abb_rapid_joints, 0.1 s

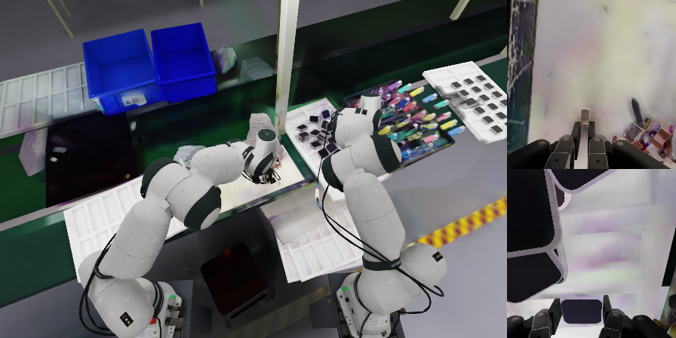R joints 25 60 -47 -88 30 111 -46, 579 -546 22, -37 -13 -92, 31 -95 1, 47. L joints -47 45 7 -96 -8 141 -155, 511 -58 13, 0 0 -100, 88 48 0, 13. Camera -104 3 1147, 52 0 -86, -4 -100 -2
T_ROB_R: MoveAbsJ [25.4,59.9,-46.8,-88.3,30.1,110.7,-46.4], vmax, fine, tool0;
T_ROB_R: g_MoveTo 47.4;
T_ROB_L: MoveAbsJ [-46.8,45.3,6.6,-96.0,-7.8,140.9,-155.2], vmax, fine, tool0;
T_ROB_L: g_MoveTo 12.8;

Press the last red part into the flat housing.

T_ROB_R: MoveAbsJ [26.3,58.1,-48.0,-88.5,29.3,109.0,-46.3], vmax, fine, tool0;
T_ROB_R: g_MoveTo 7.9;
T_ROB_L: MoveAbsJ [-46.9,43.0,6.7,-96.8,-7.7,139.3,-155.0], vmax, fine, tool0;
T_ROB_L: g_MoveTo 0.0;
